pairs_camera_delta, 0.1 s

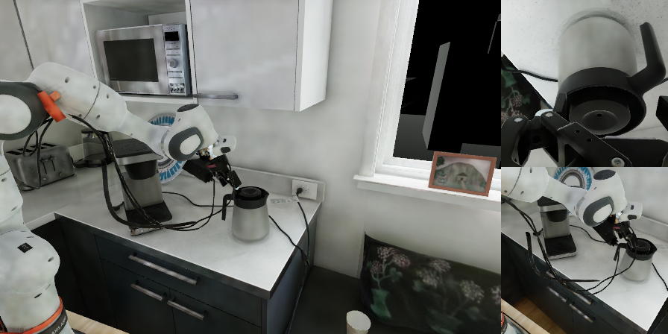R -68 82 1019, 35 76 55, -62 -26 74, 87. Camera 649, -2 -94 -35

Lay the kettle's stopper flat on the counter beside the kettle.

position x=+25 y=-2 z=+19 rotation rx=+0.6 ry=+1.8 rz=+0.6
